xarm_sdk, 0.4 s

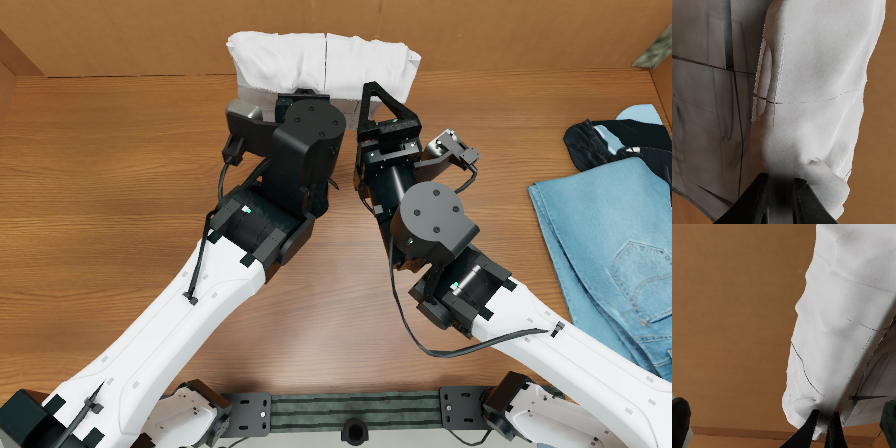R 361 -16 381, 98 22 4, 4 -1 -100, 88. L 416 66 350, 96 1 -28, 28 -6 96, 9. Camera 59 34 801, 35 -1 -94, -3 -100 0
right.set_servo_cartesian([361.5, -16.0, 381.0, -87.7, -1.1, -77.5])
right.set_gripper_position(850)
left.set_servo_cartesian([416.1, 66.4, 349.7, 106.4, -3.5, 89.4])
left.set_gripper_position(86)

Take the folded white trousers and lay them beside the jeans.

right.set_servo_cartesian([361.5, -15.3, 380.7, -87.6, -1.1, -77.4])
left.set_servo_cartesian([410.7, 64.7, 376.7, 103.2, -1.0, 90.5])
left.set_gripper_position(0)
